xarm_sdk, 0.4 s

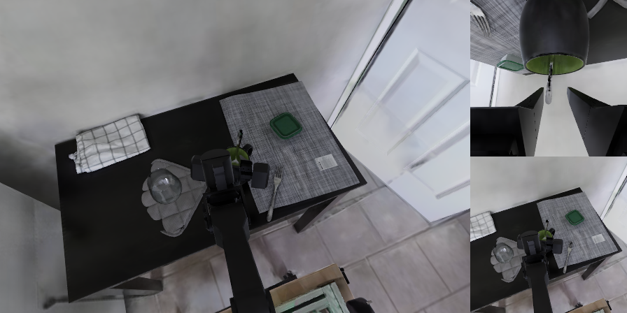R 453 -102 150, 75 -38 -54, 46 89 0, 31. Camera 150 0 768, 44 -15 -89, -33 -94 0
arm.set_servo_cartesian([453.5, -101.7, 150.3, -179.6, 57.0, 153.3])
arm.set_gripper_position(302)

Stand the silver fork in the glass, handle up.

arm.set_servo_cartesian([447.3, -99.0, 158.3, -180.1, 56.8, 152.7])
